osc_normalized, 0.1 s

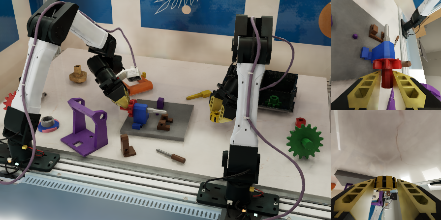R 318 -195 45, -31 39 -87, -79 -61 1, 43. L 257 84 70, -46 -72 -52, -71 -5 70, 20. Camera -816 -344 756, 82 23 -52, 27 -96 0

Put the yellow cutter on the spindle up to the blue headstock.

[0.000, 0.000, 0.000, 0.000, 0.000, 0.000, 1.00, 0.000, 0.000, 0.000, 0.000, 0.000, 0.000, 1.00]
